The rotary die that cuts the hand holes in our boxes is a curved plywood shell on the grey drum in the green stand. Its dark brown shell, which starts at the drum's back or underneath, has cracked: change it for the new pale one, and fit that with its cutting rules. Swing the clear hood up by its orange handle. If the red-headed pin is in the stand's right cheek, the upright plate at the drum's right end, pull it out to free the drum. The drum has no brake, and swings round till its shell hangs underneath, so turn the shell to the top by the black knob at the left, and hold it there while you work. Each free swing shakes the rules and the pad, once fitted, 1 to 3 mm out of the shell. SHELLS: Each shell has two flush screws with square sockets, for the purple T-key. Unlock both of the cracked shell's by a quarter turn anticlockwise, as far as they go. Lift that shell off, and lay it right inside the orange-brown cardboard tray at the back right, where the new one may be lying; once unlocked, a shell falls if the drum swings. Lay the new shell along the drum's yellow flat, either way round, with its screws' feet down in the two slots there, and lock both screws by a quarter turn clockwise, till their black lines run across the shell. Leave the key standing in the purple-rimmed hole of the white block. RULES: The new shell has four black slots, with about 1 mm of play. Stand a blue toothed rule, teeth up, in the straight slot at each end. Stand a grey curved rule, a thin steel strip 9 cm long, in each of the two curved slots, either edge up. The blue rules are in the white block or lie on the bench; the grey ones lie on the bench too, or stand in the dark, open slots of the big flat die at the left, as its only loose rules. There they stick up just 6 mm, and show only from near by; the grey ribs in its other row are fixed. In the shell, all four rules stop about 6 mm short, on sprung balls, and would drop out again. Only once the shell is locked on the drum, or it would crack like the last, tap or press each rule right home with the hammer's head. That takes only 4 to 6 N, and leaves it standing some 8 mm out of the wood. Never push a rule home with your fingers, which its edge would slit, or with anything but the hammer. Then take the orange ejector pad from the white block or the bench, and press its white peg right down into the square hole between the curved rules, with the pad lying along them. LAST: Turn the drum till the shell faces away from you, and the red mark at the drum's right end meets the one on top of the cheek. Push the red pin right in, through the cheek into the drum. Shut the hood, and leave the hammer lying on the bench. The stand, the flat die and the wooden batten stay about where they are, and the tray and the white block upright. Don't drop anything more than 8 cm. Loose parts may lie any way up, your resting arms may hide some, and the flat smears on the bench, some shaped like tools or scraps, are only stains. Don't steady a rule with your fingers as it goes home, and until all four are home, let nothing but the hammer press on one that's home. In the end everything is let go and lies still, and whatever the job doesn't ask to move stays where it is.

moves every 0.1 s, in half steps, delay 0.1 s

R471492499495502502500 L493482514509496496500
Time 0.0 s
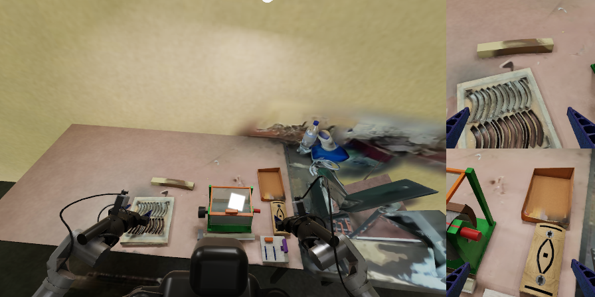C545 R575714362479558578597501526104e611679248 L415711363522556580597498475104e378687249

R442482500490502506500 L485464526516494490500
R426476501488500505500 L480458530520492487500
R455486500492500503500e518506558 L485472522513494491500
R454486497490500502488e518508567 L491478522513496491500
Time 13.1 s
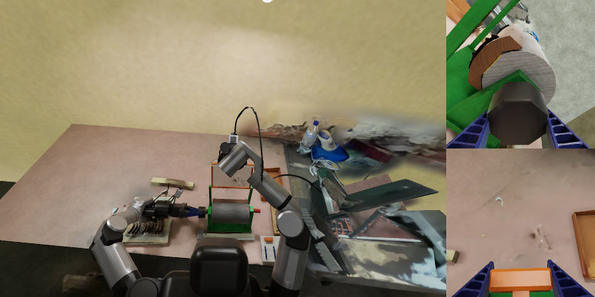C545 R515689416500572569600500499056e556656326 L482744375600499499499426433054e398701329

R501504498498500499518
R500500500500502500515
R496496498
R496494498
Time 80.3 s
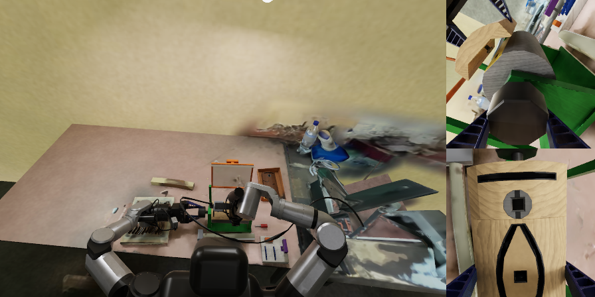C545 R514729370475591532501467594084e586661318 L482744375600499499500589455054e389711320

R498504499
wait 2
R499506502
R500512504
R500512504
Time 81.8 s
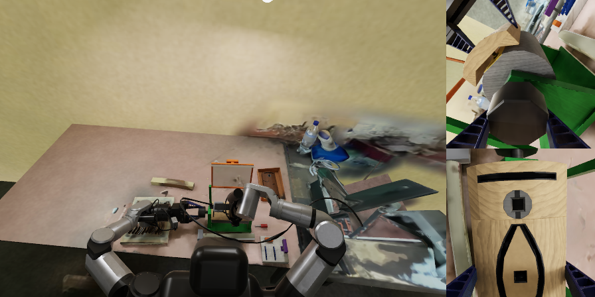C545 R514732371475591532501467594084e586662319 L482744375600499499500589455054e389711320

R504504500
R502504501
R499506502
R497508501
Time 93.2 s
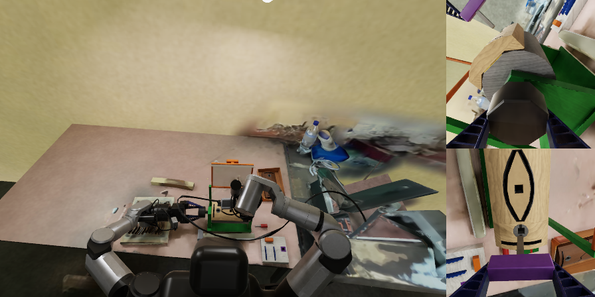C545 R530713365500595531502469595060e583653312 L482744375600499499500589455054e389711320

R499512502e498494495
R499508502
hold
hold
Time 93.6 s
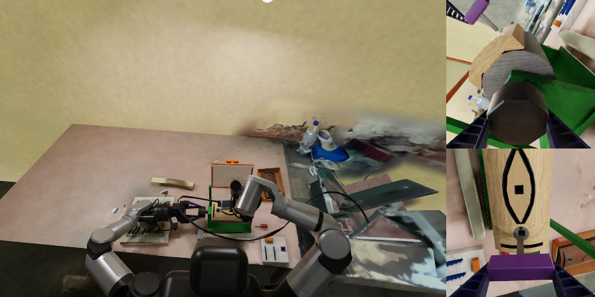C545 R530715365500595531502469595060e582652311 L482744375600499499500589455054e389711320

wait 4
R497502501503498499490
R496506504503496499490
R496510503
R498512504
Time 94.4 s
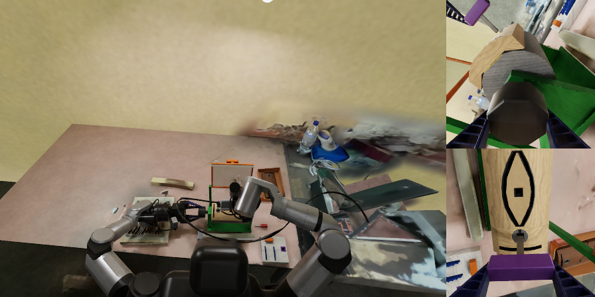C545 R530715366499594533500467594060e582652311 L482744375600499499500589455054e389711320

R501512503
R502508501
R502508501
R501508503
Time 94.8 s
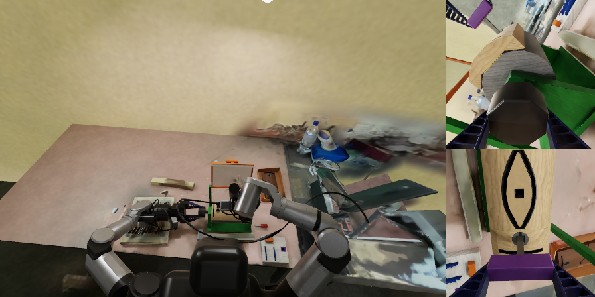C545 R530717366500595533499467595060e582653312 L482744375600499499500589455054e389711320

R499506502
hold
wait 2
R500500500501536512490
R500500500501572525490
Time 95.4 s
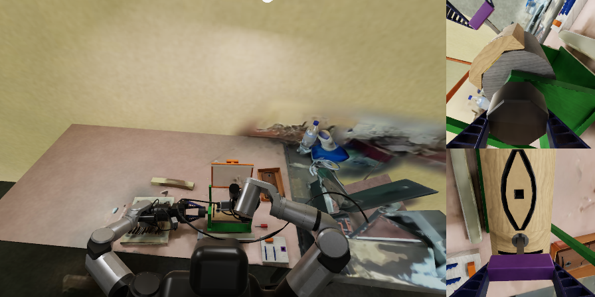C545 R530718366500595533506467594060e582653312 L482744375600499499500589455054e389711320

R500498500499580529490
R500498500499580529490
R500498500499582529490
R500498500499582529490
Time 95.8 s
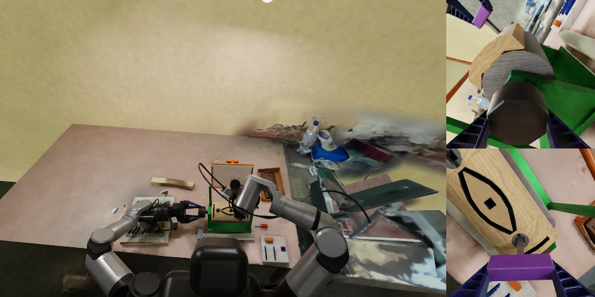C545 R530718366500595533563475573060e581652312 L482744375600499499500589455054e389711320

R500498500499582529490
R500498500499582529490
R500498500499582529490
R500498500499582529490
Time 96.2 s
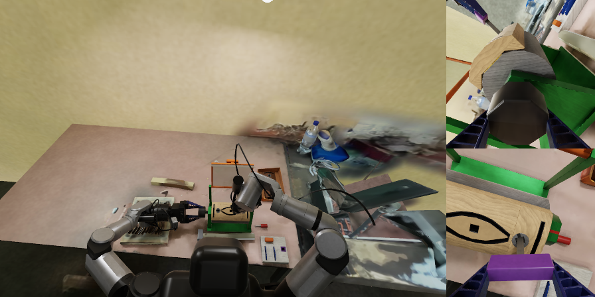C545 R530718366500595532597493522060e581651310 L482744375600499499500589455054e389711320

R502498501500560522490
R502498501502540514490
R502498501501518507490
Re504506504
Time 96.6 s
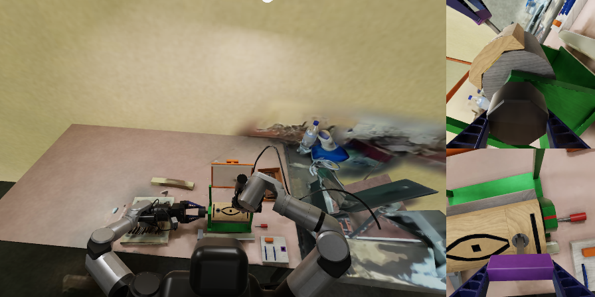C545 R530718366499595533598507483060e582650309 L482744375600499499500589455054e389711320

R502498501500486496490
R502498501501472489490
R491482496500480491490
R483466489499492497490
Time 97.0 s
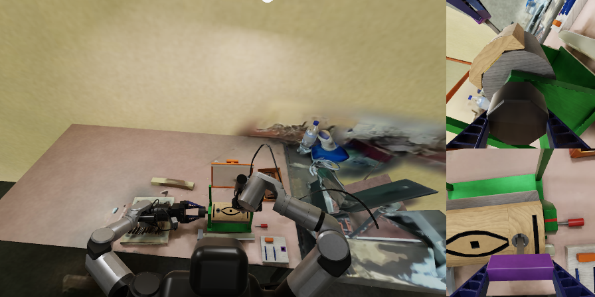C545 R530718366500595532600503493060e581650310 L482744375600499499500589455054e389711320

R455468491501494498490
R435480497502494496490
R428486496500494496490
R433492500
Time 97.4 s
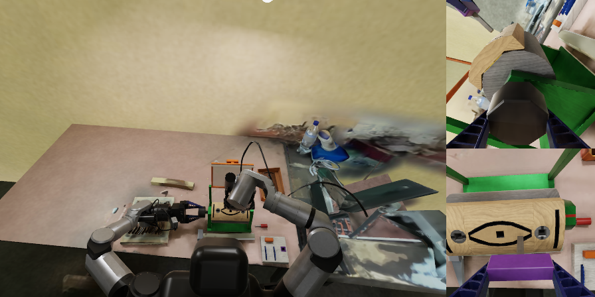C545 R520713365501595532600500498060e573648311 L482744375600499499500589455054e389711320

R439498501501498498490
R448500501
R468498502
R474500503
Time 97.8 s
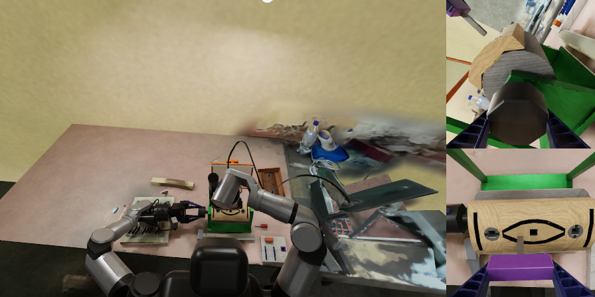C545 R509713365502595533600499499060e563646314 L482744375600499499500589455054e389711320

R474502503
R475504501
R479504501
R484502501e489508513
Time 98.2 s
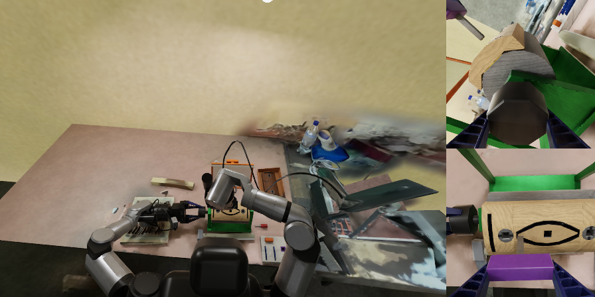C545 R504714365502594533600499499060e559646315 L482744375600499499500589455054e389711320

R487500500e493510514
R489502499
R489502499
R490502502
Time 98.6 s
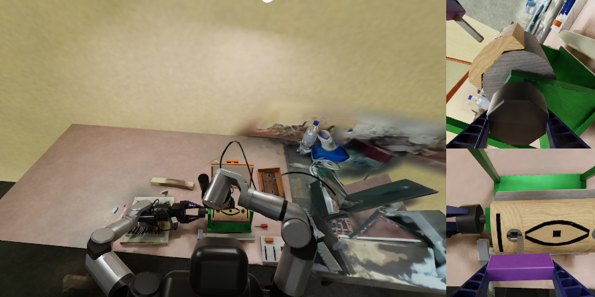C545 R501714365501594533600499500060e557648317 L482744375600499499500589455054e389711320

R490500502
R493500501
hold
hold
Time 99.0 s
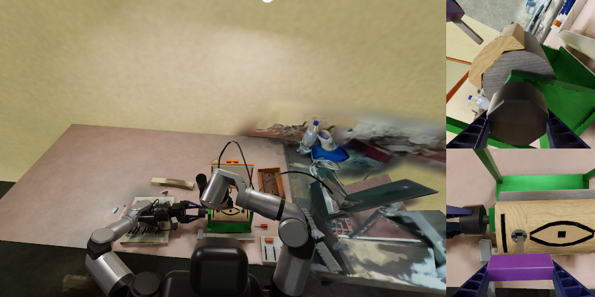C545 R500715366501594533600499499060e556648318 L482744375600499499500589455054e389711320

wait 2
R500504500
R497508501
R499510502
R501510503
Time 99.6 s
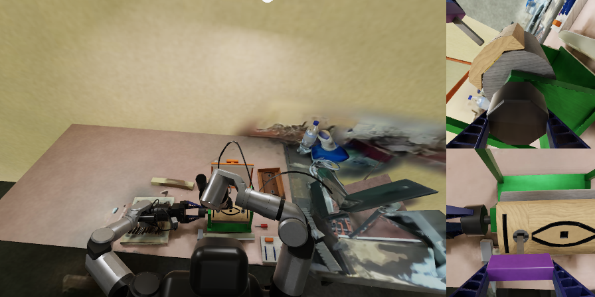C545 R499715366501594533600499499060e555648318 L482744375600499499500589455054e389711320

R503512504
R501508503
R501508503
R501508503
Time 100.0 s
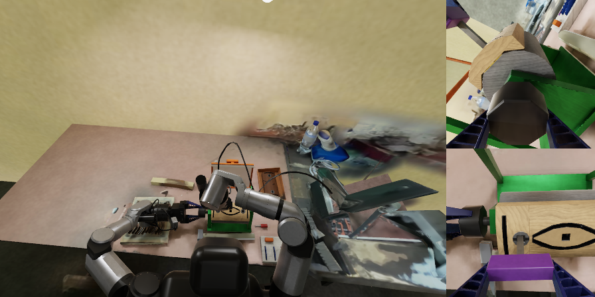C545 R499717366501594533600499499060e555648318 L482744375600499499500589455054e389711320

R501506503
hold
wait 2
R502502501501534512490
R500502500501570525490
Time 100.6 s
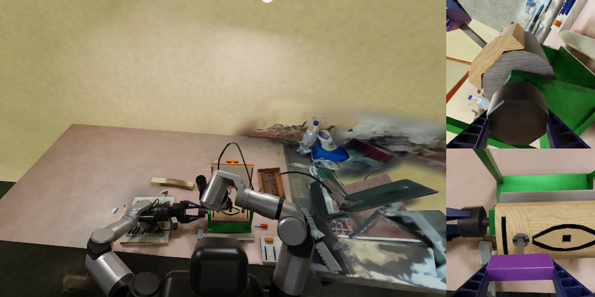C545 R499718366501595533600501494060e556648318 L482744375600499499500589455054e389711320

R500498500501580530490
R500496500502580528490
R500496500502580528490
R500496500502582528490
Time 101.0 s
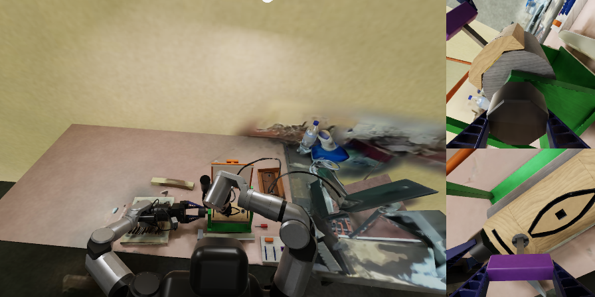C545 R499719367501595532577520440060e557646316 L482744375600499499500589455054e389711320

R500496500501582530490e512494488
R503498499502582528490e514494489
R501498498502580528490
R501498498502580528490
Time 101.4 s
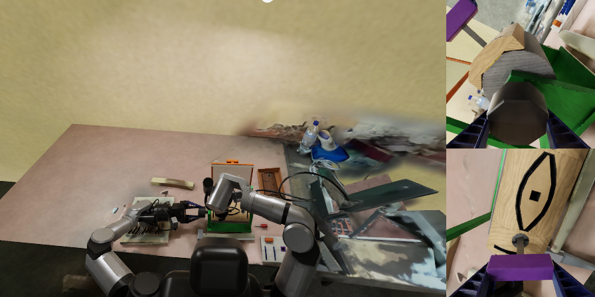C545 R499718367501595532522531408060e559644313 L482744375600499499500589455054e389711320

R503498499501560521490
R505498498502538514490
R504498500501518507490
Re505504503
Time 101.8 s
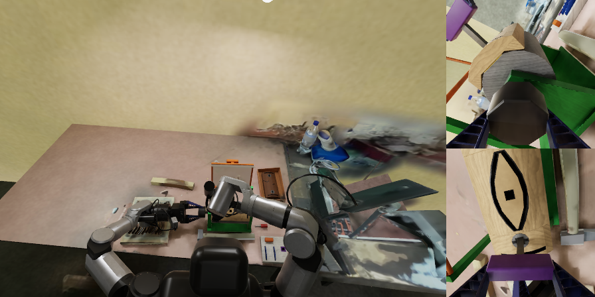C545 R500718366501594533482532407060e559642310 L482744375600499499500589455054e389711320

R501498498501486494490
R501498498499470488490
R501482494499480493490
R500470491
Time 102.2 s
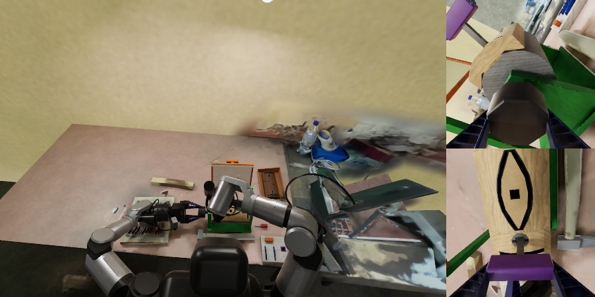C545 R500718366501594533493533406060e560643310 L482744375600499499500589455054e389711320

R499476493
R499490497e507504504
Re506504505
hold
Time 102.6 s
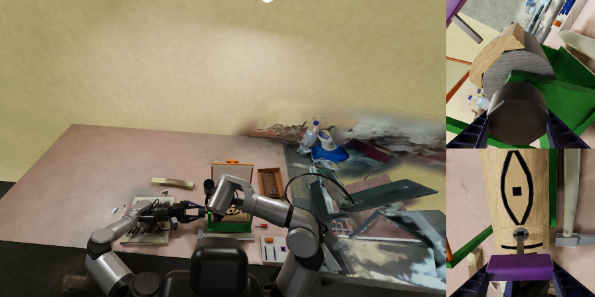C545 R500714365501594533494533406060e560643310 L482744375600499499500589455054e389711320

hold
hold
R524490496493514505490
R550480494487528509490
R567482495487534509490
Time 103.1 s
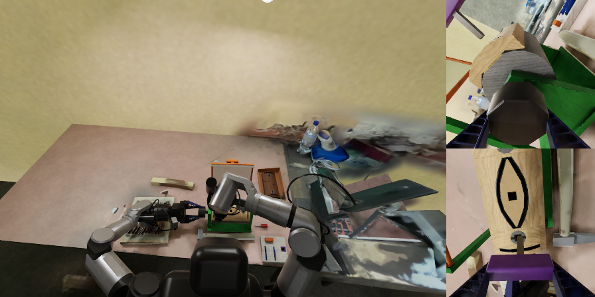C545 R503713364501596530488529405060e563643310 L482744375600499499500589455054e389711320

R570490490487534509490
R544496493491522504490
R545502491492520503490
R558506486488524505490
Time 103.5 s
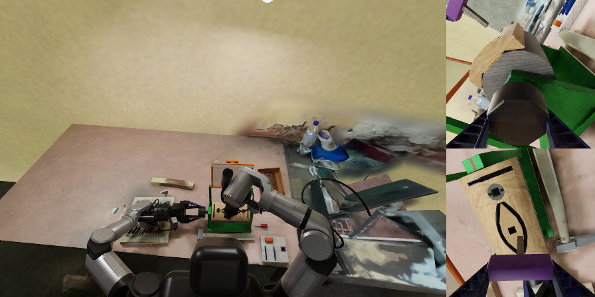C545 R514712363501598521467521408060e571644308 L482744375600499499500589455054e389711320

R555506487491522504490
R554510486492522503490
R562514484492524503490
R562514484492524503490
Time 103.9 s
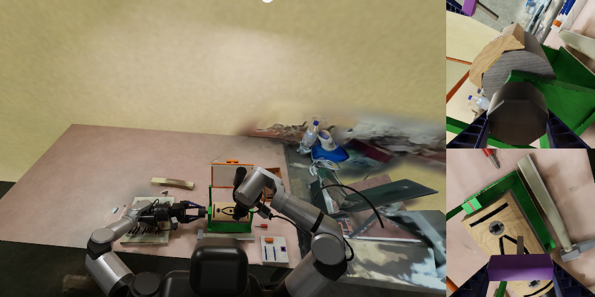C545 R526713360501599515452513414060e578646305 L482744375600499499500589455054e389711320

R560518483494522504490
R564520483494524504490
R565522481493524501490
R563524480495526502490
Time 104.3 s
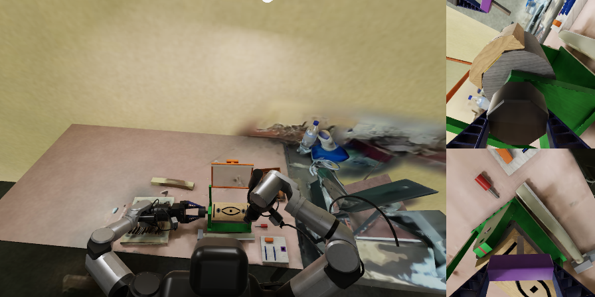C545 R539717357501600509437508423060e588650301 L482744375600499499500589455054e389711320

R563526480496526503490
R562526479495524502490
R559528480495524502490
R560532478497526501490
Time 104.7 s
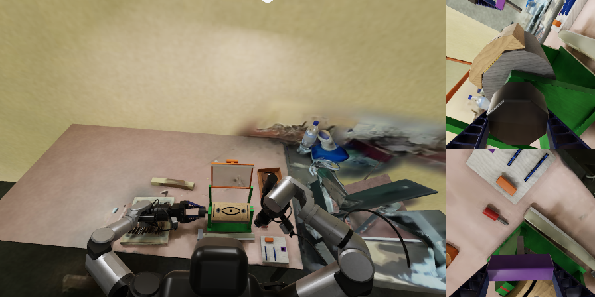C545 R552722353500600506423504436060e597655296 L482744375600499499500589455054e389711320

R555530480497524501490
R553532479496526503490
R555534478496530503490
R546530478497524501490
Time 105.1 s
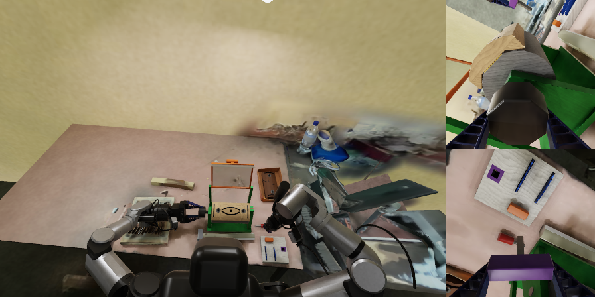C545 R563729349500600504412502452060e605662291 L482744375600499499500589455054e389711320

R544532479499524502490
R549540477499530502490
R536530482497522501490
R528530485497524501490
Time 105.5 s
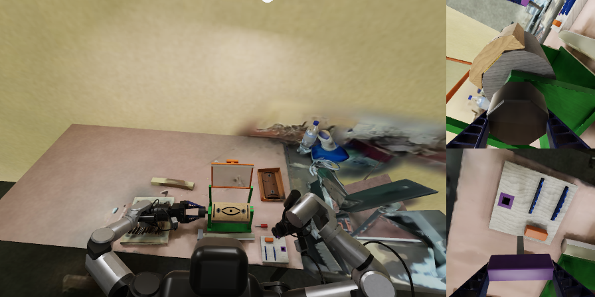C545 R573736345500600503405501470060e612671286 L482744375600499499500589455054e389711320

R532534485497530501490
R527530482495522502490
R518526487496520500490
R514526489497522501490
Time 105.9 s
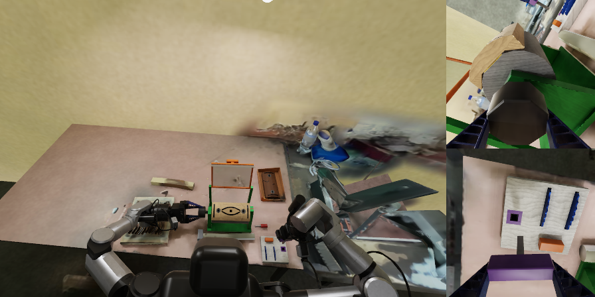C545 R578741342499600501401499487060e615677283 L482744375600499499500589455054e389711320

R511524487497518501490
R509520491497514501490
R505510494498508499490
R501510498
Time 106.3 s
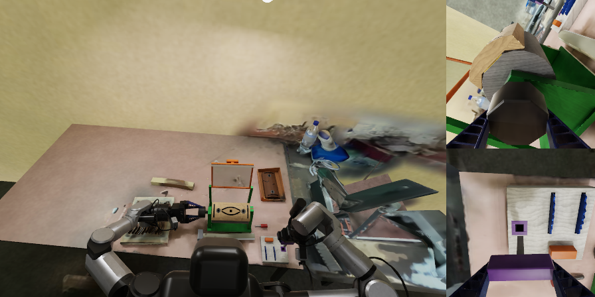C545 R581746340499600499400499499060e616680282 L482744375600499499500589455054e389711320

R500512500
R501514498
R501512498
R500512500
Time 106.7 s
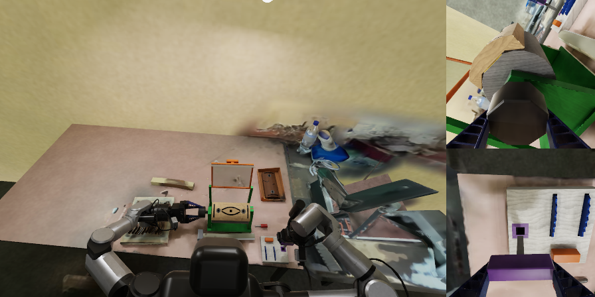C545 R581748340499600499400499500060e616680281 L482744375600499499500589455054e389711320

R500512500
R500508500
hold
hold
